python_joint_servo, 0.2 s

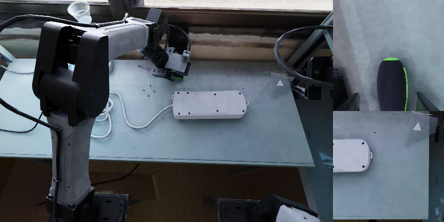R joints -16 70 81 -76 -6 -16, 255 -284 266, 44 -2 -90, 2 -100 3, 98. L joints -18 134 102 -41 24 89, 461 6 21, 12 -47 -87, -92 28 -28, 49. Camera 55 6 554, 42 4 -91, 4 -100 -2
right.servo_j([-0.286, 1.214, 1.410, -1.322, -0.112, -0.287])
right.gripper.move(0.098)
left.servo_j([-0.316, 2.338, 1.776, -0.715, 0.421, 1.549])
left.gripper.move(0.049)

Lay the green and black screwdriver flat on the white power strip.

right.servo_j([-0.284, 1.212, 1.410, -1.355, -0.127, -0.289])
left.servo_j([-0.318, 2.347, 1.784, -0.734, 0.434, 1.548])
